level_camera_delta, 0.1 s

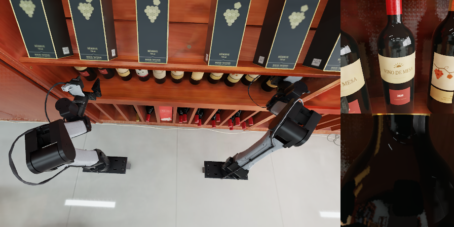R 590 676 480, 29 3 96, 96 0 -29, 71. L -382 663 401, 13 0 99, 99 0 -13, 90. Camera 837, 1 94 33, 100 -1 0

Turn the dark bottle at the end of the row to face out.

R488494514503492500479 L500500500500500500500
